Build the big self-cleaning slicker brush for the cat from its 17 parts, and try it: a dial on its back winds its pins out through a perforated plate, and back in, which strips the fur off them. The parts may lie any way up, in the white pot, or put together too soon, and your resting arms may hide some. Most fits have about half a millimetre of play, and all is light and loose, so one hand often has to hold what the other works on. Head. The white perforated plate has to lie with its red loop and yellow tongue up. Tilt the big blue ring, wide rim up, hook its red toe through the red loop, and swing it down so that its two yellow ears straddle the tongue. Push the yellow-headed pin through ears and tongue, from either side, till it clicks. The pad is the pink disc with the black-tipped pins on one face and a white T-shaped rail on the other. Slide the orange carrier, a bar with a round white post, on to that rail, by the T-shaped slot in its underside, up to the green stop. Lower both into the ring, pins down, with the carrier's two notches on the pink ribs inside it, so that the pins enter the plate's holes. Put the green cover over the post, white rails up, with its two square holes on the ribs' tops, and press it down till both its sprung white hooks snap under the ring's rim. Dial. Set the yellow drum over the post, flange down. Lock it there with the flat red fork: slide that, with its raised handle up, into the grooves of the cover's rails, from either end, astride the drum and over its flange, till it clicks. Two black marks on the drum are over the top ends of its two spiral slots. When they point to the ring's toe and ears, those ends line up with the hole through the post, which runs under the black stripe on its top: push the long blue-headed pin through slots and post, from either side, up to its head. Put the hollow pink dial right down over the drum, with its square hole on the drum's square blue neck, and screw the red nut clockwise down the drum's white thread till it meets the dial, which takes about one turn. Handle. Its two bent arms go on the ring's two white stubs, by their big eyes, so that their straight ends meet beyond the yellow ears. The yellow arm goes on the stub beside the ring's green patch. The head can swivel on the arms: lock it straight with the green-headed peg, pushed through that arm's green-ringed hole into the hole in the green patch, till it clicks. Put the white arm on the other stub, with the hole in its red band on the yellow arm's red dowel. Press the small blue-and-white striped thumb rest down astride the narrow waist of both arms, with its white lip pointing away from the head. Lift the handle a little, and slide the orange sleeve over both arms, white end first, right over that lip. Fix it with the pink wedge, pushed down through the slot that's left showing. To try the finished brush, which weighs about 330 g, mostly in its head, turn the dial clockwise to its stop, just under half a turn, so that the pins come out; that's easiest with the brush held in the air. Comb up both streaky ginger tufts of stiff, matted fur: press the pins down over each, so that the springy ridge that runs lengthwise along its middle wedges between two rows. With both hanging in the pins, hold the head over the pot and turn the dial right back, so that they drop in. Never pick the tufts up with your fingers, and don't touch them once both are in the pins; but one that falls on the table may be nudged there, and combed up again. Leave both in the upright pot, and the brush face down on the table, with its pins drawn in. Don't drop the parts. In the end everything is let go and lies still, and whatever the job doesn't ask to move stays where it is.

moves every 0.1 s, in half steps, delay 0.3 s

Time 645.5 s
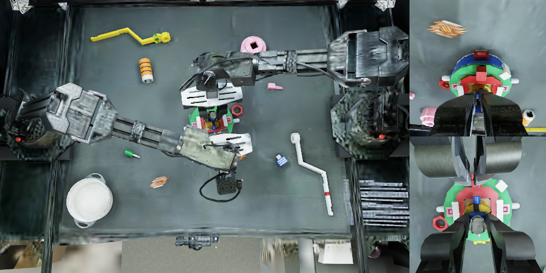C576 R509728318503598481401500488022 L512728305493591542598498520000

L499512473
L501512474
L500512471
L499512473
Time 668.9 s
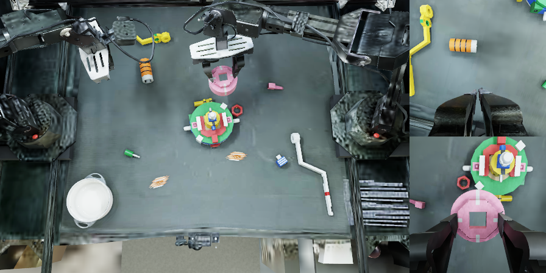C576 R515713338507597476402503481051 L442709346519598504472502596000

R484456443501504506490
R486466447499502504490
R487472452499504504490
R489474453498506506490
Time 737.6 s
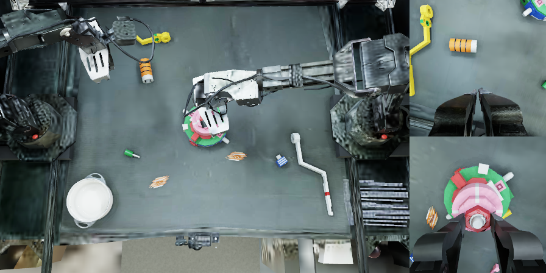C576 R505724316499600501468499595031 L442709346519598504472502596000

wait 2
R504504498
R504502498
R504504498
R504504498
R504502498
R503504499
R503504499
R504502498
R504502501
R504502498
hold
R504504498
R504502498
R504504501
R504504501
R504502498
R504502501
R504502498
R504502501
R504502498
R504502501
R504504501
R504498501499500497528
R504496501499500497528
R503494499500500500524
R501496498500500500505
R501496498500484500500
R500496500500470500500
R501496498499460497500
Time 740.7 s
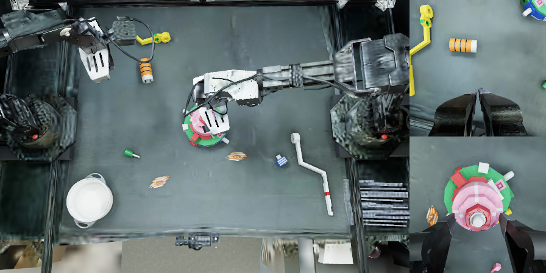C576 R505724316500600501468499595058 L442709346519598504472502596000

R500496500499460497500
R498496499499460497500
R496496502500460500500
R499500502500460500500
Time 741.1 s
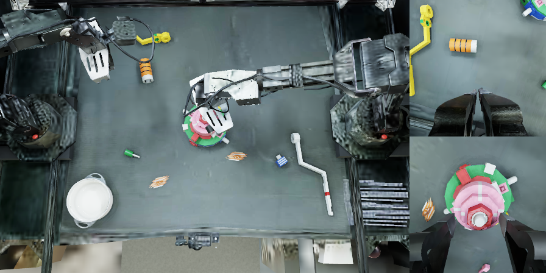C576 R505724316500600501449499586058 L442709346519598504472502596000

R498498503498460499500
R498500503499460497500
R497498505500460500500
R495496504500460500500
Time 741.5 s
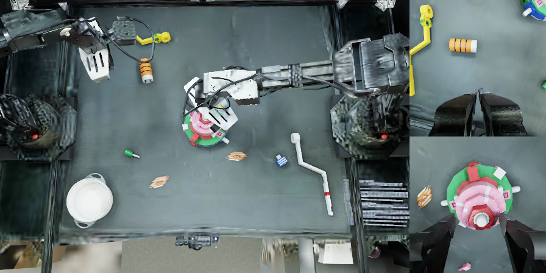C576 R506724316501600501428499569058 L442709346519598504472502596000

R494498505500460500500
R497498505498460499500
R497498505498460499500
R497496508498462499500
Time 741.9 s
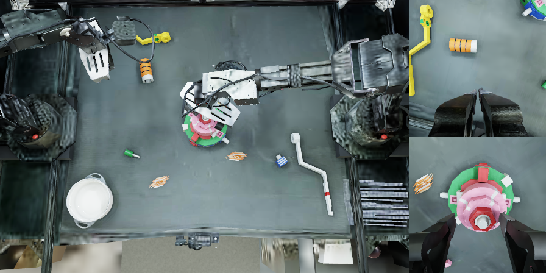C576 R505724316501600502412500548058 L442709346519598504472502596000

R496496509500462500500
R495496511500476500500
R494496508500490500500
R494498508
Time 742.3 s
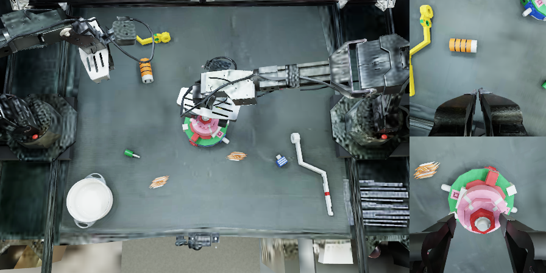C576 R506724315501600501403501524058 L442709346519598504472502596000

R494496508
R496496509
R496496509
R494496508
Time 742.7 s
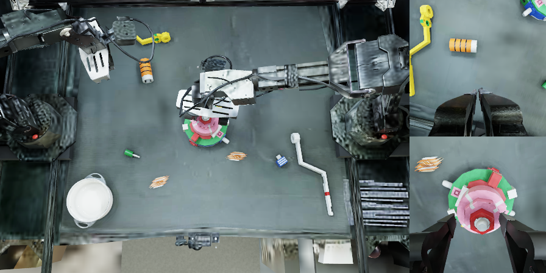C576 R505724316502600501402501519058 L442709346519598504472502596000

R496496509
R494496508
R496496509
R494496508
R494496508
R494496508
R496496509
R496496509
R496496509
R495496507
R494496508
R494496508
R495496507
R496496509
R497496508
R499498504
R498498503
hold
R497500505500496500500
R495498507500490500500
